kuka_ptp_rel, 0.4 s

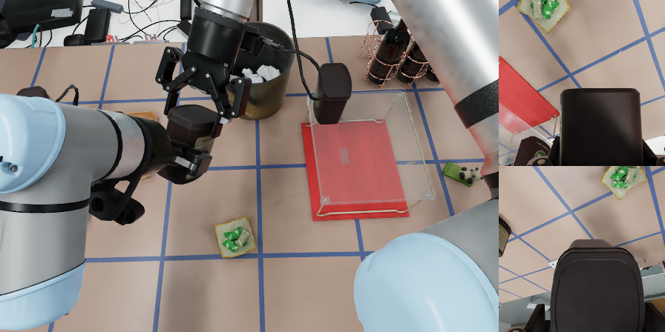R joints 111 -54 41 -47 -57 41, 462 107 365, -61 36 -71, -50 -86 0, 87. L joints -100 -72 -118 -50 81 197, 440 120 331, 44 -25 -86, 50 87 0, 65. Camera 183 1 804, 42 3 -91, -1 -100 -4

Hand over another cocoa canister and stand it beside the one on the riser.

R: GRIP(83.6)
L: PTP_REL {A1 -0.02, A2 -0.06, A3 0.10, A4 -0.03, A5 0.01, A6 -0.02}
L: GRIP(25.4)
